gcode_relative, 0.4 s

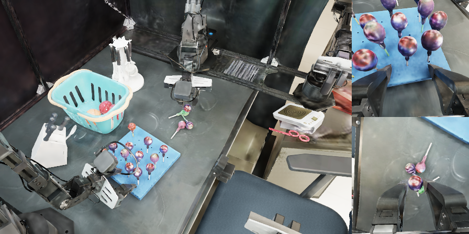R -152 -103 101, -11 18 -98, 95 31 -5, 24. L -90 189 24, -25 -79 -57, -95 31 -2, 63. Camera -426 516 782, 31 -60 -73, -89 -46 1

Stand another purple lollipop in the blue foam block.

T1 G91 G1 X23.9 Y31.8 Z17.8 A24.1 B16.2 C-11.0 S0.0
T2 G91 G1 X-0.4 Y0.8 Z-0.6 A0.0 B0.0 C-0.3 S62.8
